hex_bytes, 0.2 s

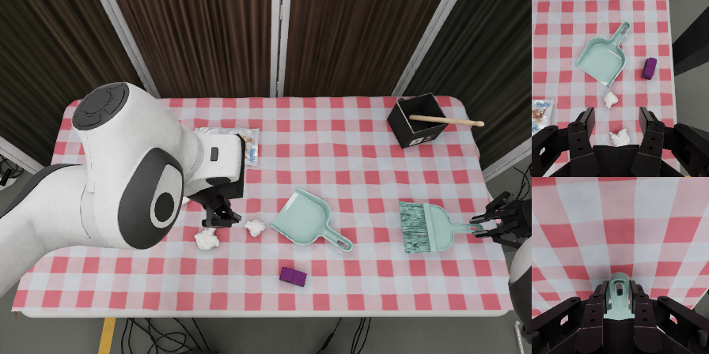R 501 812 214, -53 84 2, -3 0 -100, 23. L -65 611 210, 34 94 -1, -2 0 -100, 51. Camera 890, -1 92 39, 100 1 0

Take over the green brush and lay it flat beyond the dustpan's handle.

85F7F386A800800800FFF80080080080080080065C
